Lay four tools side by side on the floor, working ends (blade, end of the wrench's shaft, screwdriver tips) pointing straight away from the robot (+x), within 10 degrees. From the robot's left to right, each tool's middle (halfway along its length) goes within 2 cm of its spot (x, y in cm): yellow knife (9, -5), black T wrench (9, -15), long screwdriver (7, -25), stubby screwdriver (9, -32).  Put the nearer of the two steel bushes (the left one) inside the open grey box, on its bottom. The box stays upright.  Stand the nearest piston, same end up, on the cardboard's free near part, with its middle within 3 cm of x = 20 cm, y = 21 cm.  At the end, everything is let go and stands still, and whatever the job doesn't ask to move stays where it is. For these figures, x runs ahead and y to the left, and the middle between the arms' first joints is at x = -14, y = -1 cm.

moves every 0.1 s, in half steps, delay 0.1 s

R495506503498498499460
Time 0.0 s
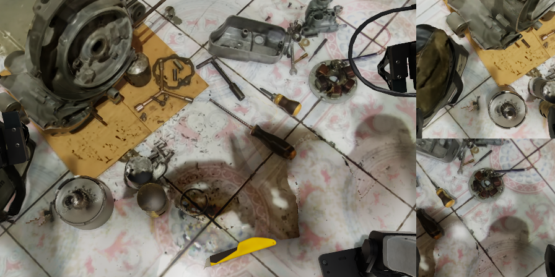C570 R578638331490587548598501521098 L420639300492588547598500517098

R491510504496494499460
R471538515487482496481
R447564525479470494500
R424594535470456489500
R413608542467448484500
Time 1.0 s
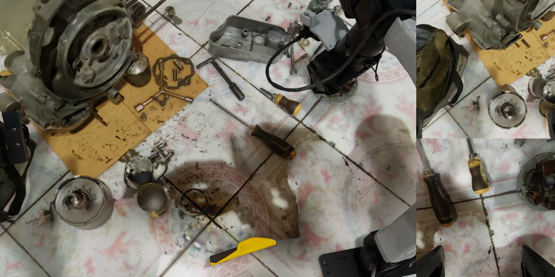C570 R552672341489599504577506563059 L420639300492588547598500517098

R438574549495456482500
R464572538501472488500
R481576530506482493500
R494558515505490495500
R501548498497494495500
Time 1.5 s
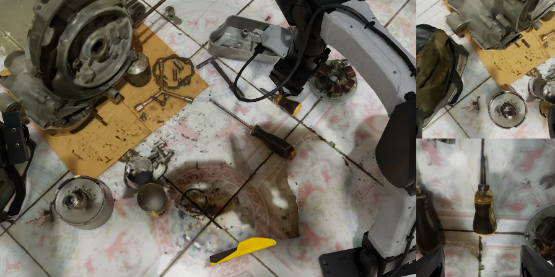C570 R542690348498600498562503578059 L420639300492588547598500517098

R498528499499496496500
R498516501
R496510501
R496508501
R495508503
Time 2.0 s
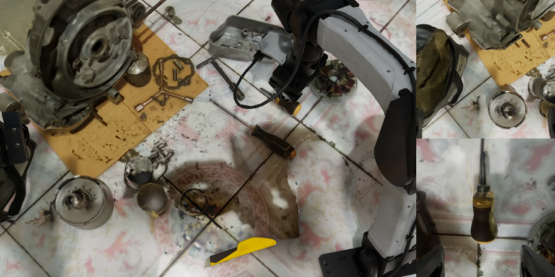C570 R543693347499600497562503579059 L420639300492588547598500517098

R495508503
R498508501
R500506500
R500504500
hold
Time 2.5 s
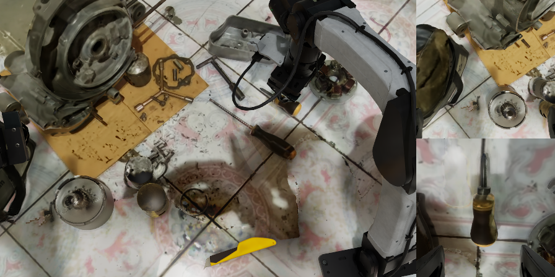C570 R542694347500600498561502579059 L420639300492588547598500517098

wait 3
R499508502
R499518502
R500544500
R499566498
R502574494
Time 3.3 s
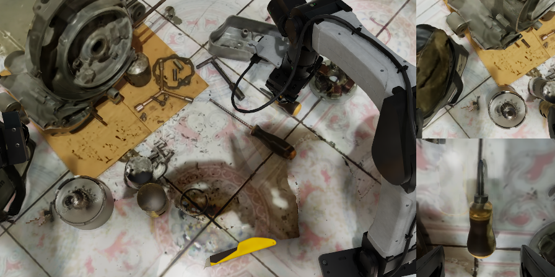C570 R542698349499600500561501580059 L420639300492588547598500517098

R503572490
R502554492
R502540494
R501522498
R501512498
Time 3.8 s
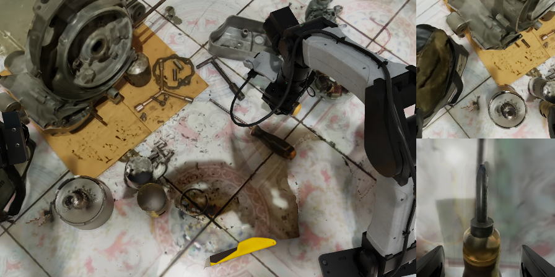C570 R542711348500600498560502580059 L420639300492588547598500517098

R501504498
hold
hold
hold
R500500500500500500460
R500500500500500500460
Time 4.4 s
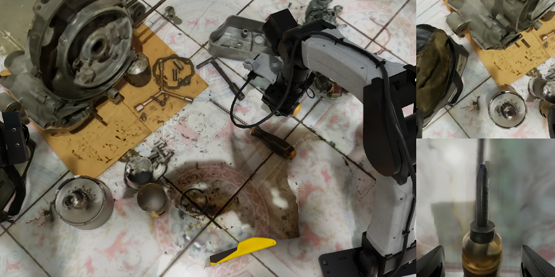C570 R542712348500600498560502580038 L420639300492588547598500517098

R500500500500500500477
R500500500499500502486
R500500500499500502486
R500500500500500500486
R500482500
R500466500
R510432494502506501490
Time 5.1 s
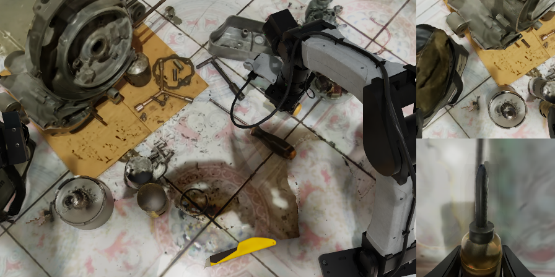C570 R542712347501600497560502580030 L420639300492588547598500517098

R515400492503512503490
R542398477513530506490
R565406462521548508490
R602434425517566505490
R620466407510576503490
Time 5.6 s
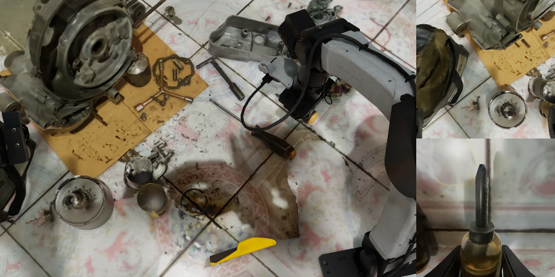C570 R551702337502600494570503572030 L420639300492588547598500517098

R619484401508578502490
R614490405508578502490
R589514427510564501490
R564538450510550501490
R535548472506530502490
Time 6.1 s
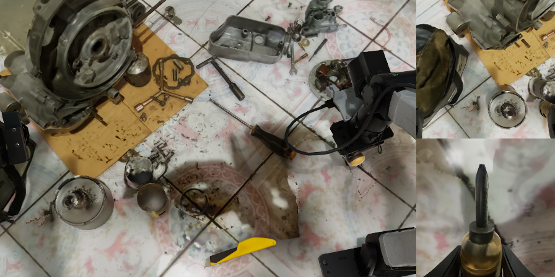C570 R573704317500600496594502534030 L420639300492588547598500517098

R518542486502518501490
R508520502504512501490
R508512502502510501490
R506504500502508501490
R506500502502508501490
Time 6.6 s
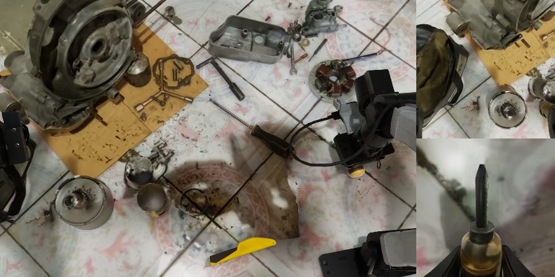C570 R576712314499600498596501527030 L420639300492588547598500517098

R506496502502508501490
R505496504502508501490
R505496504502508501490
R505496504502506501490
R505496504
R503496503
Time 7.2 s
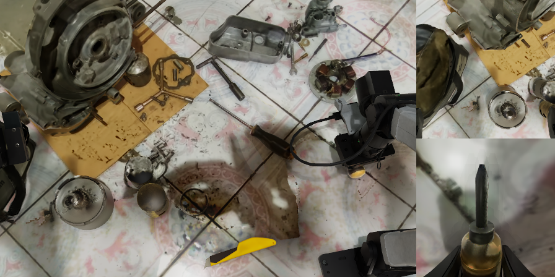C570 R577712314499600497597501525030 L420639300492588547598500517098

R501496502
R499496502
R499496504
R499496502
R499496502
R499496502
R499496502
R499496502
R499496502
hold
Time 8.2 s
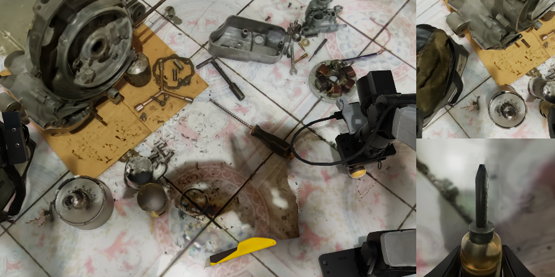C570 R577712314499600498597501524030 L420639300492588547598500517098

hold
hold
hold
R499498502500500500529
R499498502500500500529
R499496502500500500519
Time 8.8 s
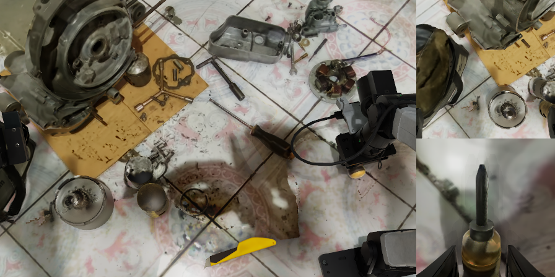C570 R577712314499600498597501524048 L420639300492588547598500517098

R499496502
R499484504
R499472504
R495434511
R490404514506496502500
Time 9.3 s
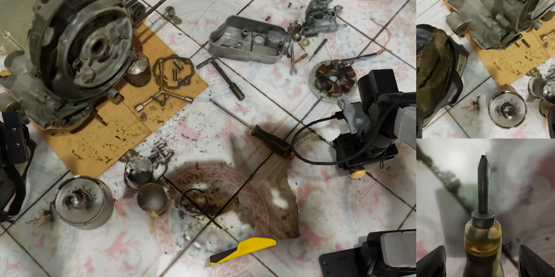C570 R577709313500600496597501524057 L420639300492588547598500517098

R459408526508482500500
R433428533508470502500
R393466532504452501500
R372490533500444500500
R358508531494436498500
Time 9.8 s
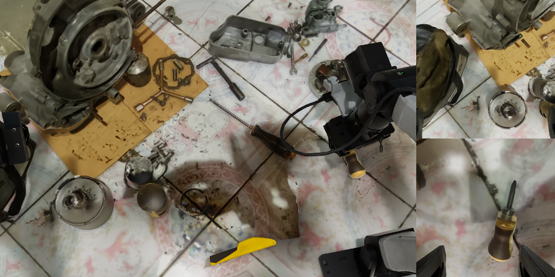C570 R565693318499600501591501542057 L420639300492588547598500517098

R356510530494434498500
R372510528496440499500
R388510522497444497500
R425510514497460497500
R455512506497472497500
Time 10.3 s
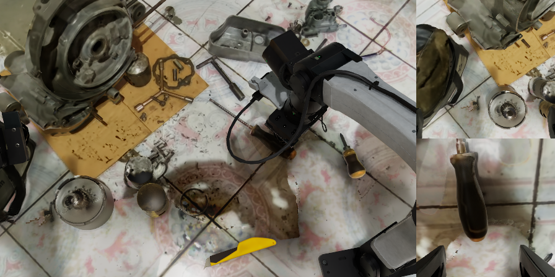C570 R537692325498600500566501575057 L420639300492588547598500517098

R479512500497484497500
R486512498495488496500
R488514499495492496500
R490514499495492496500
R490514497497492497500
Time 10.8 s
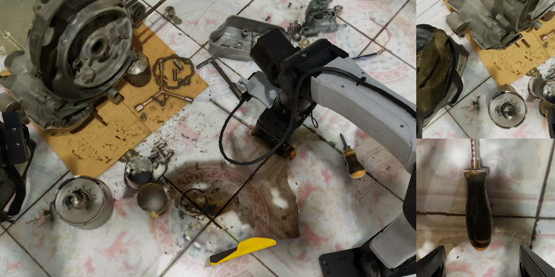C570 R536692325498600500563501578057 L420639300492588547598500517098

R490514497497492497500
R493512496497494497500
R496506499
hold
hold
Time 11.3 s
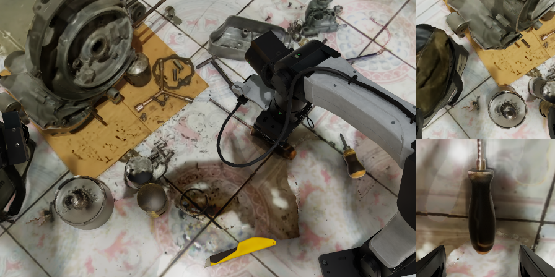C570 R534694325500600498561501580057 L420639300492588547598500517098

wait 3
R500510500
R500518500
R499546498498502499500
R497574497498504499500
R504592485495504496500
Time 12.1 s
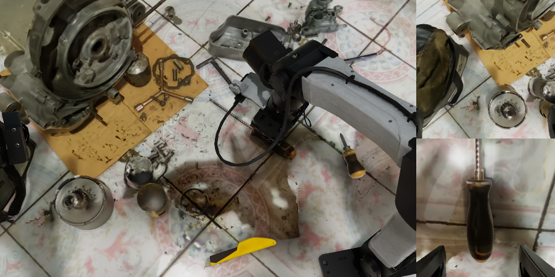C570 R532698327498600501560500580057 L420639300492588547598500517098

R510594478491504493500
R512574480493506494500
R513558483495506496500
R513540485497506497500
R513530485495504496500
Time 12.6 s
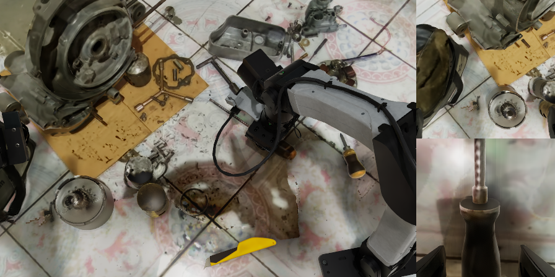C570 R532710326499600500560501580057 L420639300492588547598500517098

R513522485495504496500
R512518487497504497500
R512516487497504497500
R512516487497504497500
R512516487497504497500
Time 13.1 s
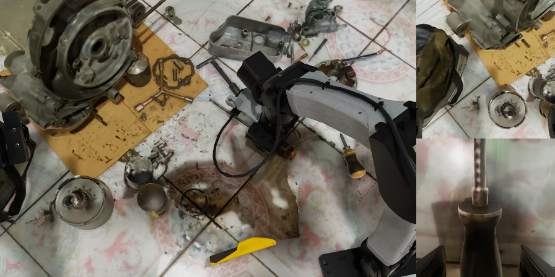C570 R532711326499600499560501580057 L420639300492588547598500517098

R509512490
R505506495
R502504499
hold
hold
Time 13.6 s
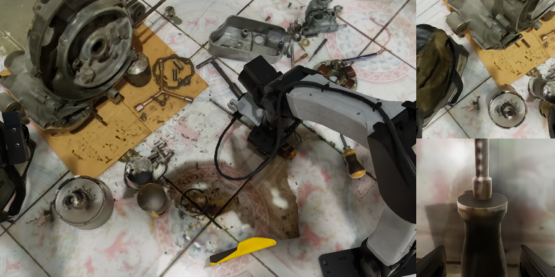C570 R533713324500600498561502579057 L420639300492588547598500517098

hold
hold
R500500500500500500460
R500500500500500500460
R500500500500500500479
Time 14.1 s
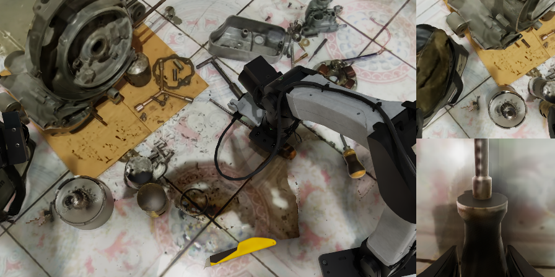C570 R534713324501600498562501579029 L420639300492588547598500517098

R501500498500500500487
R501500498500500500487
R500500500500500500487
R501486498
R501472498
R506440493500506500490
R511406491501510502490
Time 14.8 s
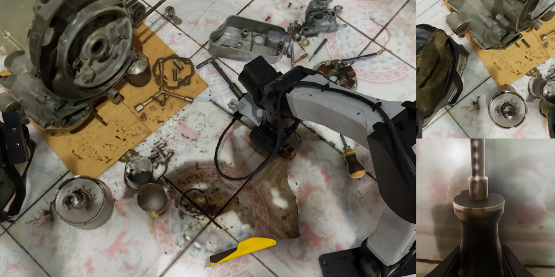C570 R535712322503600495562502578030 L420639300492588547598500517098

R531404478509530507490
R544414471518548511490
R578442439514570508490
R604470413507586504490
R607492408504590501490
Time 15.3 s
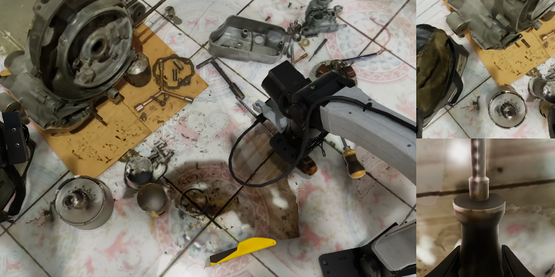C570 R548702310501600497582501558029 L420639300492588547598500517098

R599500416505588504490
R573524440505568504490
R551542460505552504490
R524546482504530501490
R509536496504518501490
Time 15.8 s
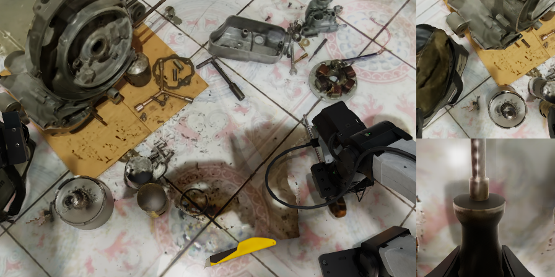C570 R563708296501600497598500522029 L420639300492588547598500517098

R501518504505510504490
R501510504503506503490
R501502502
R500496506
R500494506
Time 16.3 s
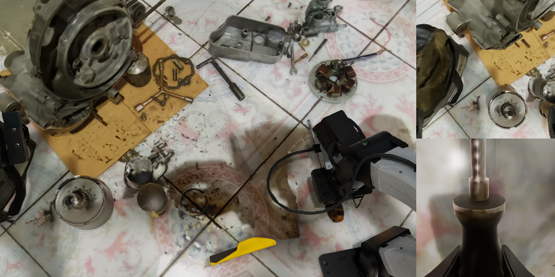C570 R563712295500600498598500518029 L420639300492588547598500517098

R500494506
R500494506
R498494506
R498494506
R498496506
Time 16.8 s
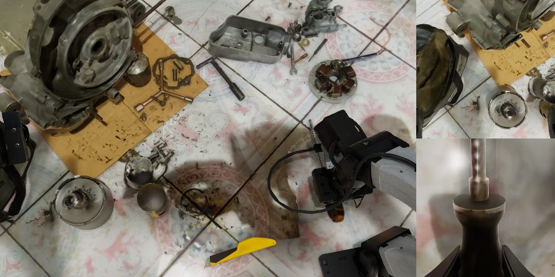C570 R564712295500600498599500516029 L420639300492588547598500517098

R498496506
R496496505
R496496505
R497496503
R499496504
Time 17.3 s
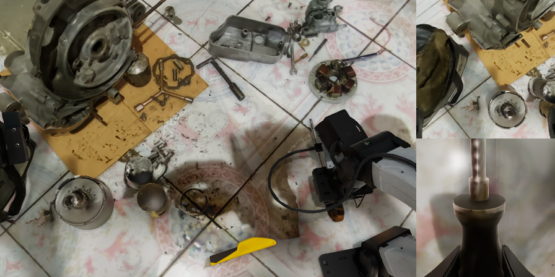C570 R564712296500600498599501516029 L420639300492588547598500517098

R499498504
R499498504
hold
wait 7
R499498502500500500522
R500498500498500499522
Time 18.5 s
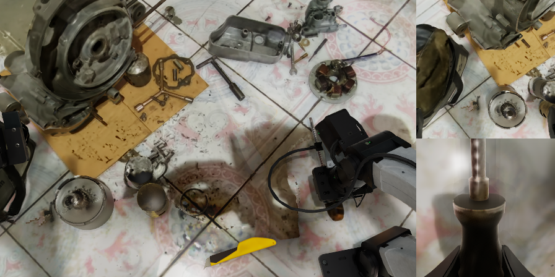C570 R563712296499600499599501516032 L420639300492588547598500517098

R501498498498500499515
R502500494
R502486492
R502472494
R495434495500492500500
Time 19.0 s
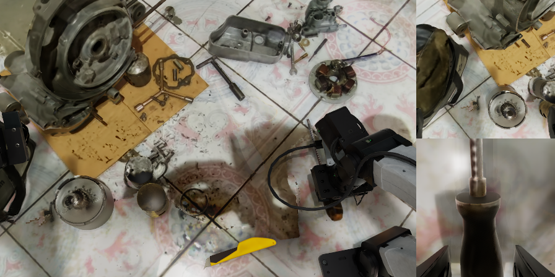C570 R563709297500600498599501516049 L420639300492588547598500517098

R488402492502486501500
R458416480506456502500
R433448466505428504500
R417484439500400500500
R408496428499384498500
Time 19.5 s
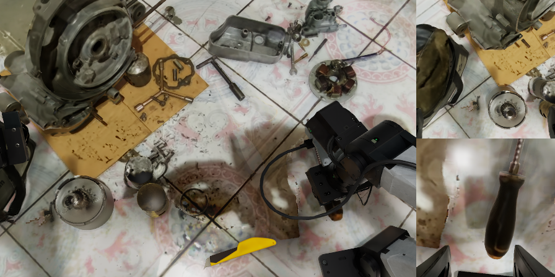C570 R556695293499600500592501540049 L420639300492588547598500517098

R403500425499374498500
R403504425497370495500
R402504427499370496500
R398504428501368498500
R409504433501376498500
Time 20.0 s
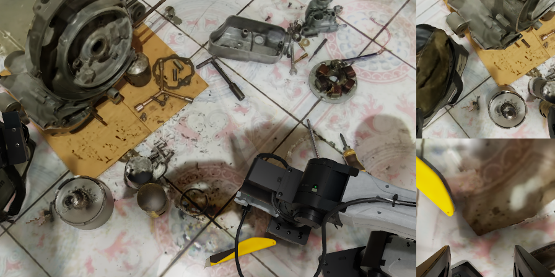C570 R532694276500600499522501598049 L420639300492588547598500517098

R419506440501386498500
R447506458501416496500
R468506472501442496500
R487506486501466496500
R496508491501480496500
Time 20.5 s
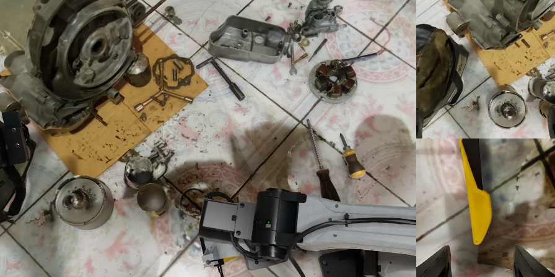C570 R520694269500600499474501597049 L420639300492588547598500517098

R500508494501488496500
R502508492499492496500
R502508494501494496500
R502508494501494496500
R502506494
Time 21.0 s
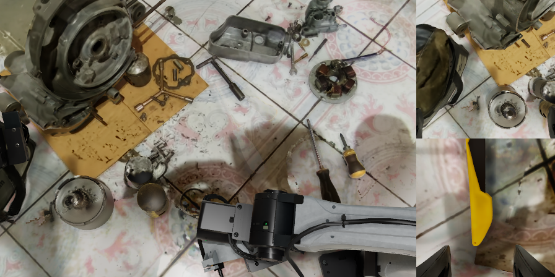C570 R520695268501600499469501595049 L420639300492588547598500517098

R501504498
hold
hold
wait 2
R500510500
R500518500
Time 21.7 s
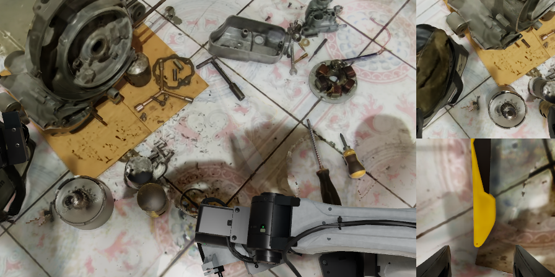C570 R520695268501600499467502595049 L420639300492588547598500517098

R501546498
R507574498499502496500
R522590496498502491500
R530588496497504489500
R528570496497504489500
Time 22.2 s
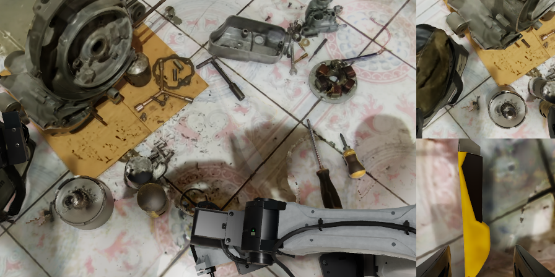C570 R516705268497600499467500594049 L420639300492588547598500517098

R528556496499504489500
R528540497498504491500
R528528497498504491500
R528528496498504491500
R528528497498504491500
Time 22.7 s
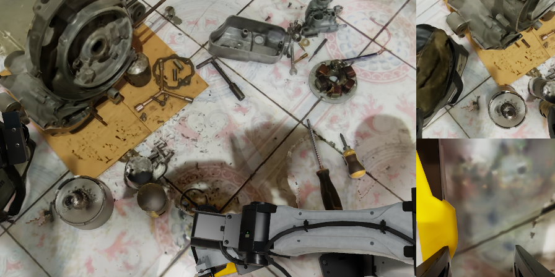C570 R516711268498600499467500594049 L420639300492588547598500517098

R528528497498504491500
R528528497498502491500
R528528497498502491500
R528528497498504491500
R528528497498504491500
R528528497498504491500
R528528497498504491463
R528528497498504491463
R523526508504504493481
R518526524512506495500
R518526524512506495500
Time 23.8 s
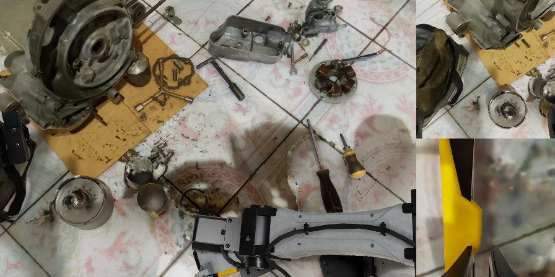C570 R517711264500600493465507594014 L420639300492588547598500517098

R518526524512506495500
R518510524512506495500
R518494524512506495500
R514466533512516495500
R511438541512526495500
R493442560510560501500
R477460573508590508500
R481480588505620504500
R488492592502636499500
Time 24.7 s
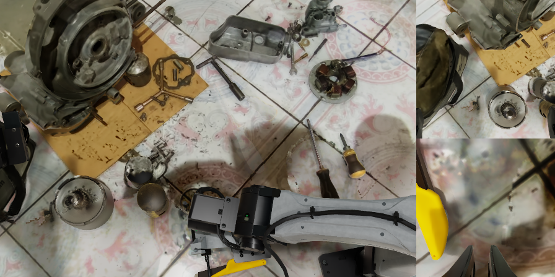C570 R516703275500600498500502600014 L420639300492588547598500517098

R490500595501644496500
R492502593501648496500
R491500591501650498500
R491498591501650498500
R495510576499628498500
